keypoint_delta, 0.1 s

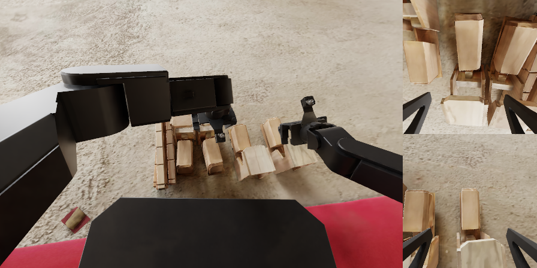R 323 518 318, 1 74 67, 98 -13 13, 94. L 45 539 328, 1 100 1, -99 1 -16, 92. Base. Camera 762, 1 87 49, 100 -1 0

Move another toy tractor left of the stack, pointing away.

R511499495496495507504493507 L499510500494499498503501502
